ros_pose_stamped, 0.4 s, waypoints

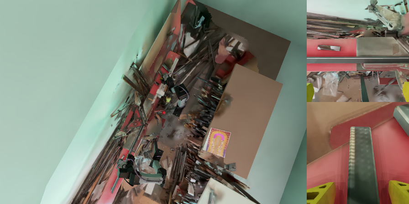R 316 -552 94, 69 -46 -55, -56 -83 0, 54. L 277 356 395, 45 0 -89, 2 -100 0, 94. Camera 237 -117 1578, 4 -8 -100, -90 -43 0
right_pose: {position: {x: 0.3158, y: -0.5524, z: 0.0939}, orientation: {x: 0.843, y: -0.256, z: 0.453, w: 0.138}}
right_gripper: {position: 0.0539}
left_pose: {position: {x: 0.2771, y: 0.3556, z: 0.3951}, orientation: {x: -0.972, y: -0.008, z: -0.233, w: 0.001}}
left_gripper: {position: 0.0944}

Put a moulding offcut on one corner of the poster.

right_pose: {position: {x: 0.3146, y: -0.5512, z: 0.0922}, orientation: {x: 0.843, y: -0.254, z: 0.453, w: 0.139}}
right_gripper: {position: 0.0499}
left_pose: {position: {x: 0.2770, y: 0.3556, z: 0.3951}, orientation: {x: -0.972, y: -0.008, z: -0.233, w: 0.001}}
